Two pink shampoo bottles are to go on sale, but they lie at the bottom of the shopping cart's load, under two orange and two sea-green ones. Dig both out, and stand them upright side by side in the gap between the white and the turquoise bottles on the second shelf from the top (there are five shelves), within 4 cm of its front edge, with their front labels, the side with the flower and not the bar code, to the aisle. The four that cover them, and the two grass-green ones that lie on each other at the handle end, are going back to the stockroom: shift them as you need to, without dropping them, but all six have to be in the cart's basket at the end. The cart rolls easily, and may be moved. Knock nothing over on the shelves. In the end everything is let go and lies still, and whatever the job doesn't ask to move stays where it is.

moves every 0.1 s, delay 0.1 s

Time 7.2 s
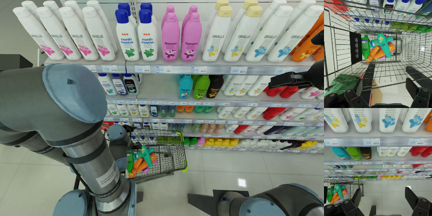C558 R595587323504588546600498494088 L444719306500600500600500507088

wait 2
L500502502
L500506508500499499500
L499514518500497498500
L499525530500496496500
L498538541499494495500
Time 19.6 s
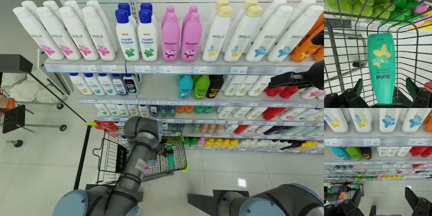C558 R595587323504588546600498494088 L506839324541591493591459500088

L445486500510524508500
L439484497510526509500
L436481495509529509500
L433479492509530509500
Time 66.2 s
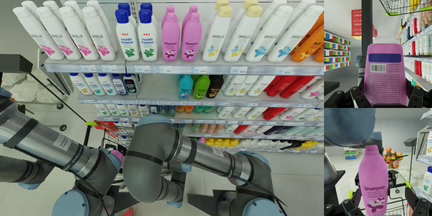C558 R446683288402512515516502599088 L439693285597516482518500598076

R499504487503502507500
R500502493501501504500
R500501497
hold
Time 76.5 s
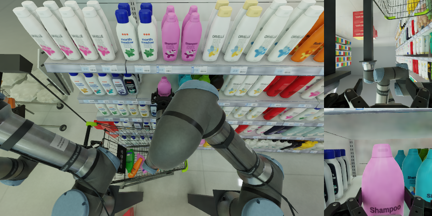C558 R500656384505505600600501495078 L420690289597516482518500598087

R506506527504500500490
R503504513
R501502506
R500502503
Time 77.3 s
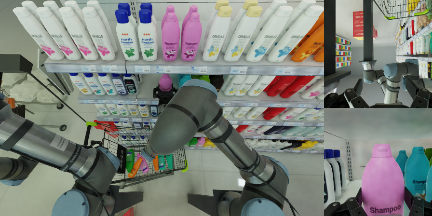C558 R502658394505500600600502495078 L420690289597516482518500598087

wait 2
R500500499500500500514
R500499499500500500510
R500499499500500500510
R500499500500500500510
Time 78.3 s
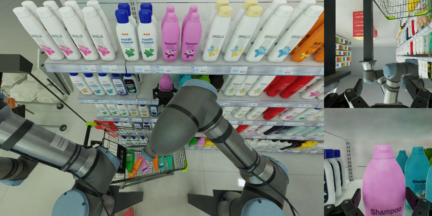C558 R501658393505500600600502495088 L420690289597516482518500598087

hold
R499502478
R501504431
R509502389
R510501399
R516497405
R514497437
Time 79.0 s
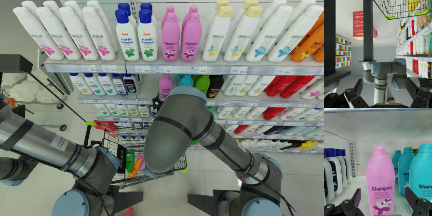C558 R502659373505500600600502495088 L420690289597516482518500598087

R511497460
R507498478
R504499489
R502499495
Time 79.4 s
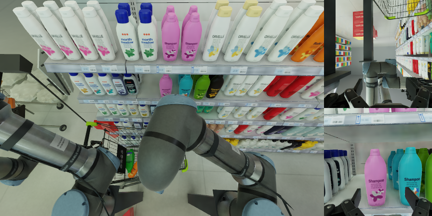C558 R505658361505500600600502495088 L420690289597516482518500598087

R501500498
hold
hold
hold
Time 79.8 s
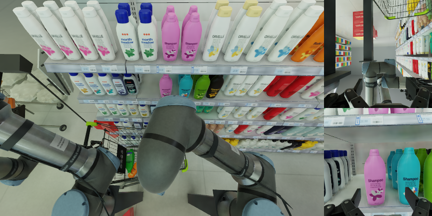C558 R505658360505500600600502495088 L420690289597516482518500598087

hold
L500503500
L499511501500502502500
L499524503500505505500
L499540506500509508500
L499557510500513512500
L499574513500516515500
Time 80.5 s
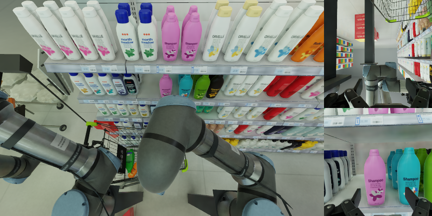C558 R505658361505500600600502495088 L420695290596519479522500598087

L501590517501519518500
L504604521502521521500
L508616525504524523500
L513625528506525525500
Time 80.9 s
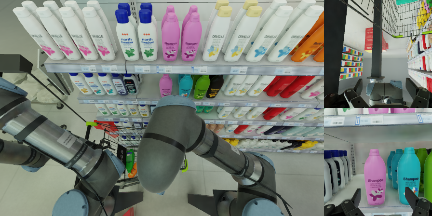C558 R505658361505500600600502495088 L420715294588532465535504593087

L518631530508526526500
L516602523507520520500
L521604523508520520500
L527607523510521520500
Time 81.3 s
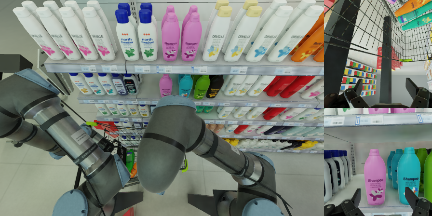C558 R505658361505500600600502495088 L423744300571551451552508585087

L534616523512522522500
L542622522515523522500
L534595516512518517500
L538593513514518516500
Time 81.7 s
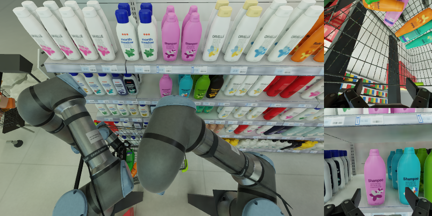C558 R505658361505500600600502495088 L430770306552566446565510575087

L541589508515517515500
L546591505516518515500
L549590501517518514500
L548583497517517512500
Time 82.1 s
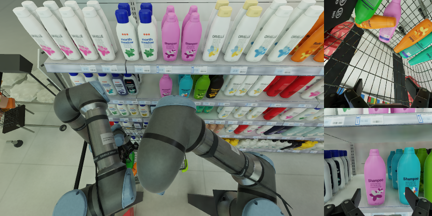C558 R505658361505500600600502495088 L440792309535578448574511566087

L544573494516515510500
L539561492514513508500
L531548491512510506500
L523535492509507505500
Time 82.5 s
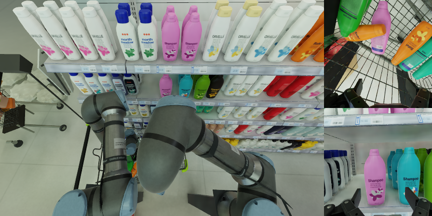C558 R505658361505500600600502495088 L451810308521587456581509558087

L515522494506504503500
L508513496503503502500
L504507498
L502503499
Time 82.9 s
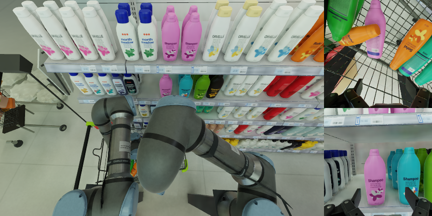C558 R505658361505500600600502495088 L455817306517590460584509554087

hold
hold
hold
hold
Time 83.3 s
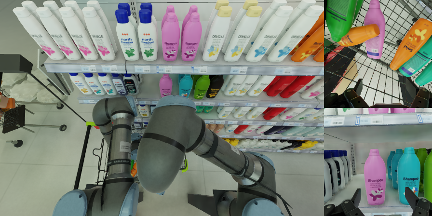C558 R505658361505500600600502495088 L455817306516590460584509554087

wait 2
L498511500501500499500
L493537500503500498500
L487572498506501497500
L482605491509503496500
L481625481511504496500
L486601481509503497500
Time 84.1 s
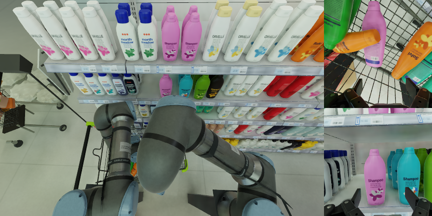C558 R505658361505500600600502495088 L453832306517592464585505553087

L489595474508503497500
L492573476507502498500
L495551482505502498500
L497532488503501499500
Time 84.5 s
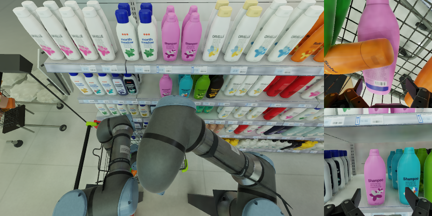C558 R505658361505500600600502495088 L450856300519593470586499551087

L499517493
L500508497
L500503499
hold
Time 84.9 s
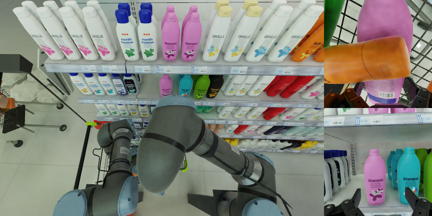C558 R505658361505500600600502495088 L449861298519594471586498550087

hold
hold
hold
L500499501500500500460
L500499500500500500460
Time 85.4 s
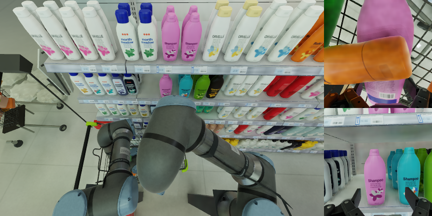C558 R505658361505500600600502495088 L449862298519594471586498550087

L500499500500500500460
hold
L500499501500500500460
L500500501500500500460
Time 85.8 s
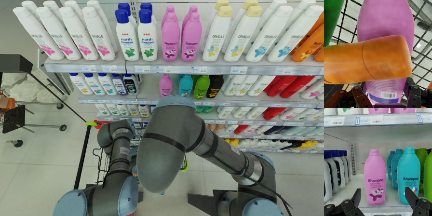C558 R505658361505500600600502495088 L449862298519594471586498550070

L500500501500500500460
L500500500500500500460
hold
L504499500501508500490
L513497500503526500490
L523495500504543499490
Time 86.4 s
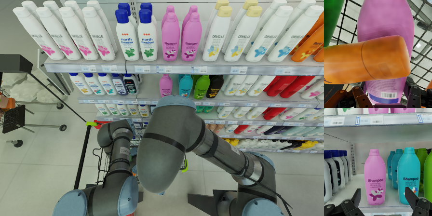C558 R505658361505500600600502495088 L450861298519594471587498549070

L525494499504548499490
L521495499503539499490
L514497500502526500490
L508498500501514500490
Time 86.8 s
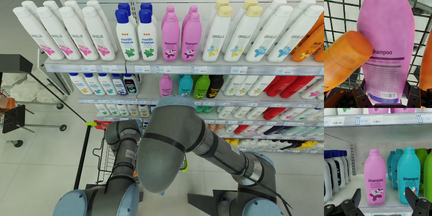C558 R505658361505500600600502495088 L455860298509595469598496517070

L504499500501507500490
L502500500500503500490
hold
hold
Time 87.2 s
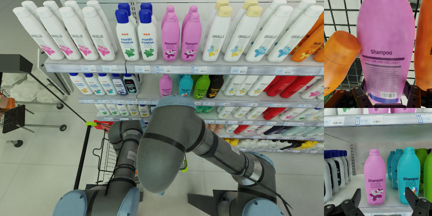C558 R505658361505500600600502495088 L456860298507595469600496508070

hold
hold
hold
hold
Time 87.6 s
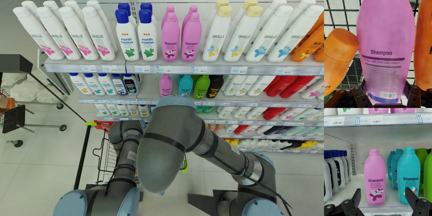C558 R505658361505500600600502495088 L456860298506595469600496507070

hold
hold
hold
hold
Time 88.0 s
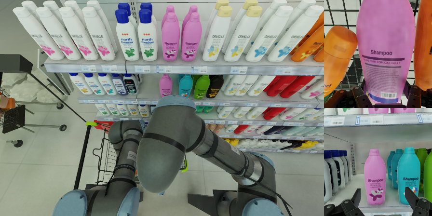C558 R505658361505500600600502495088 L456860298506595469600496508070

L500500500500500500518
L500499500500500500518
L500499500500500500518
L500499500500500500518
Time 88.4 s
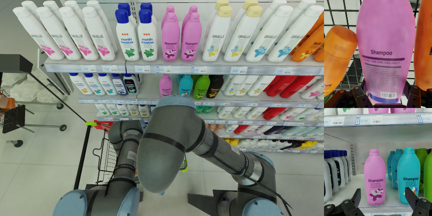C558 R505658361505500600600502495088 L456860298507595469600496508070

L500499500500500500518
L500499500500500500505
hold
hold
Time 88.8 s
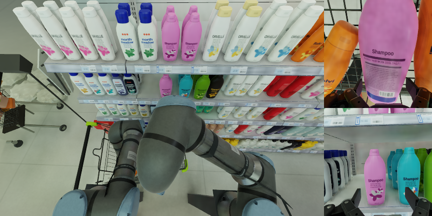C558 R505658361505500600600502495088 L456860298507595469600496508088

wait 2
L500503509503501496500
L499506526510502489500
L497507534513503486500
L497507529512503487500
L498505521509502491500
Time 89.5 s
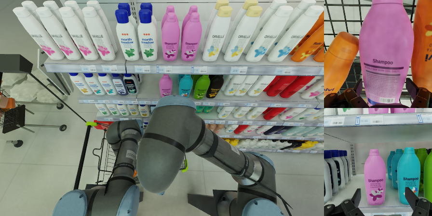C558 R505658361505500600600502495088 L456860302512596474599489506088

L499503511505501495500
L500502505503501497500
L500501502
hold
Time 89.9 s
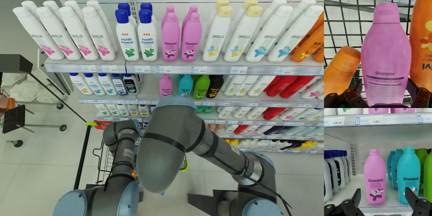C558 R505658361505500600600502495088 L456861306518596480598483504088

hold
hold
hold
hold
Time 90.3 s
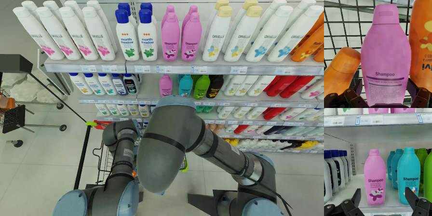C558 R505658361505500600600502495088 L456861307519596481598482504088

hold
L500500499499499501460
L500500499499499501460
L500500499499500501460
hold
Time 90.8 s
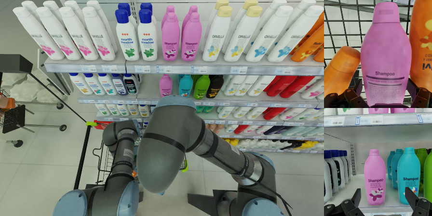C558 R505658361505500600600502495088 L456861306518596480598482504083

L500499501500500500460
L500499501500500500460
L500499501501500500460
L500500501501500500460
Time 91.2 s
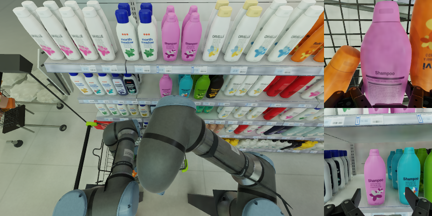C558 R505658361505500600600502495088 L456861306518596480598483504076

L500499501500499500490
L500497501499497500490
L500494501498493501490
L500490502496489503490
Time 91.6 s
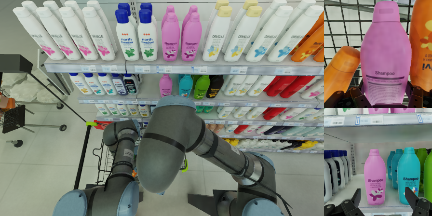C558 R505658361505500600600502495088 L456861306518596480598483505076

L500486502495484504490
L500483502493480506490
L500479502492476508490
L500475502491472509490
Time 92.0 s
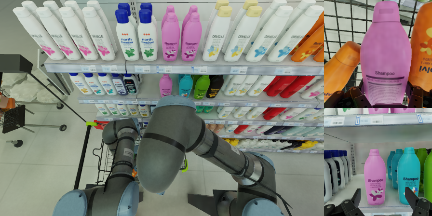C558 R505658361505500600600502495088 L456858307518596479597486517076

L500472502490469510490
L500469501489466511490
L500466501489464513490
L500464500488462514490
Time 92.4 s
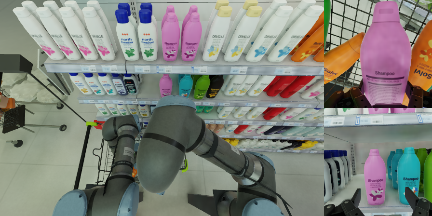C558 R505658361505500600600502495088 L456852308516596475591496542076

L500463499488462515490
L501462498488461515490
L501462497489462516490
L501462496490462516490
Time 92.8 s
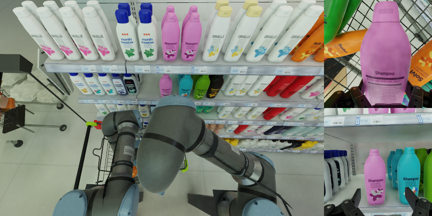C558 R505658361505500600600502495088 L456843308513595470573511568076

L501462495490464516490
L501464495491466516490
L501466494492468515490
L501469494493471514490
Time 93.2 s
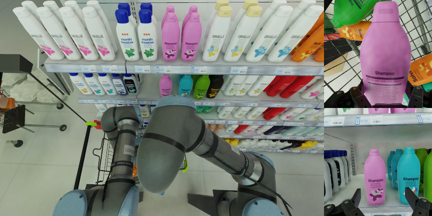C558 R505658361505500600600502495088 L456834307510594466547526585076

L501472494494474513490
L500476495494478511490
L500480496495482509490
L500486497497487506490
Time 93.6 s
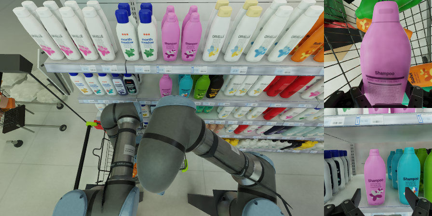C558 R505658361505500600600502495088 L456827305508593463524534591076

L500491498498492504490
L500495498499496502490
L500497499
hold
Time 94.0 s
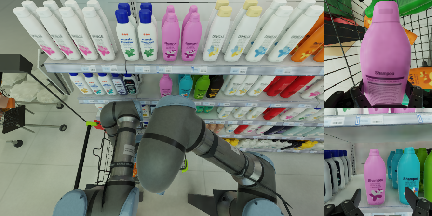C558 R505658361505500600600502495088 L456824305508592462514537592076

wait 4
L499499500499499500490
L496494501498495501490
L492486503496489502490
L486476504493481503490
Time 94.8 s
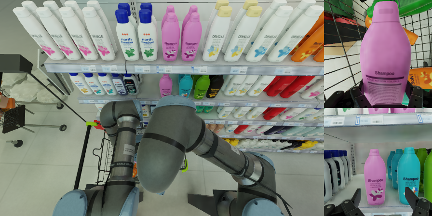C558 R505658361505500600600502495088 L456823305508592461513538592076

L481464505489473505490
L475452504486466506490
L470440503482459508490
L466429500479453509490
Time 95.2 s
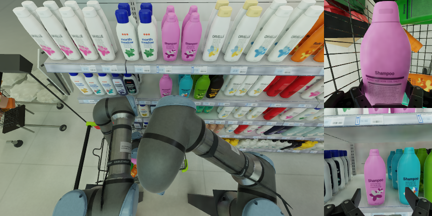C558 R505658361505500600600502495088 L452816306512589456493545589076

L464418497475447510490
L463408492472443511490
L464399487468440511490
L465391482465438512490
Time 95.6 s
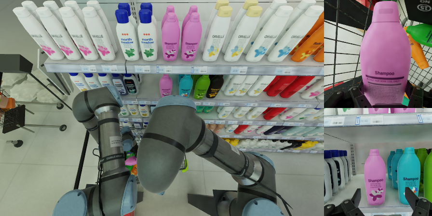C558 R505658361505500600600502495088 L443797306526581447455558568076

L469384478461437511490
L473379474458436511490
L479376472456437510490
L485374470454439509490
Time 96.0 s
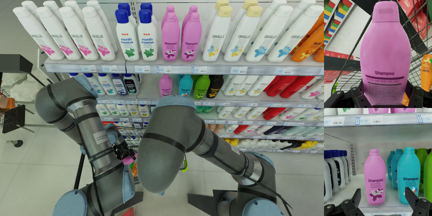C558 R505658361505500600600502495088 L435770301548567444426566516076

L491374470452441507490
L497376470452444505490
L503380472452447502490
L508386475453451500490
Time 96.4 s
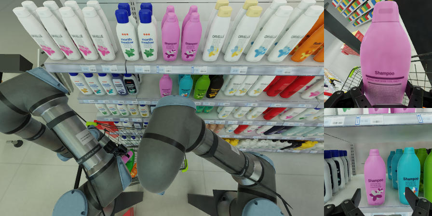C558 R505658361505500600600502495088 L432740294571550451430554454076

L511393479455456498490
L514402483457460496490
L514412487461465495490
L514423490465470494490
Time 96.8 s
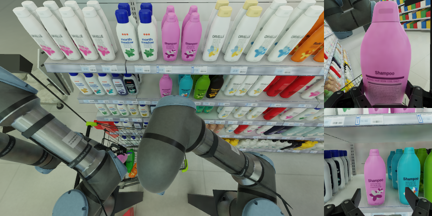C558 R505658361505500600600502495088 L434714288588534465455529415076

L513435493471475494490
L511449496477481495490
L509463498483486496490
L506477499489491497490
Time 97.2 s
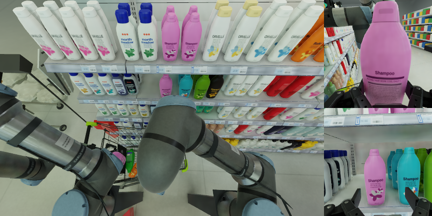C558 R505658361505500600600502495088 L437697286595522478476507403076

L503487500494495498490
L502493500497497499490
L501497500
hold
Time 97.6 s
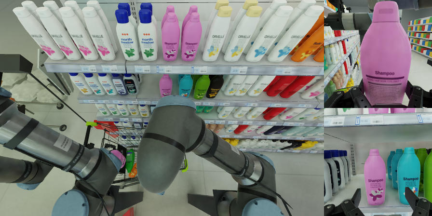C558 R505658361505500600600502495088 L438693286596519482482501402076

hold
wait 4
R497501499500499500500
R488503497500495500500
R475507494500489500500
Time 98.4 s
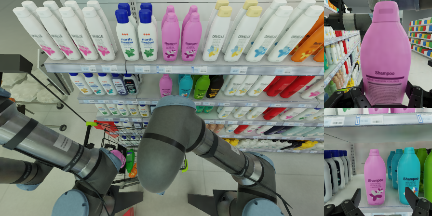C558 R505658361504500600600502496088 L438693286597519483483500402076

R459513488500482500500
R443519480500474499500
R429524470500467499500
R418527458500461498500
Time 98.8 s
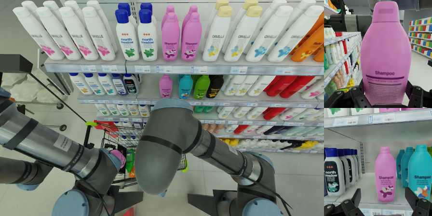C558 R496661358491500600600502509088 L438693286597519483483500402076

R411530444499456498500
R408532429499452498500
R409533414499449498500
R415533401499448498500
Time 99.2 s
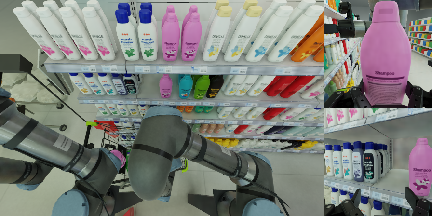C558 R475667347458501591591501542088 L438693286597519483483500402076

R438525420500460499500
R446524413500460499500
R454523407500460499500
R459524397500458499500
